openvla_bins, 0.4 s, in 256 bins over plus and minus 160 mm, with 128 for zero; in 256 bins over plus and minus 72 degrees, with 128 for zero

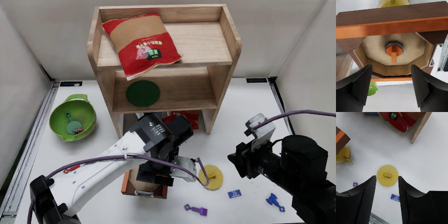R 191 116 590, -46 -32 82, 85 -43 31, 35. L -61 176 660, 1 55 84, -19 82 -54, 63. Camera 831, 2 -56 -83

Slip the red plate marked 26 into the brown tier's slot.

128 128 128 128 128 128 103 85 122 106 134 109 89 182
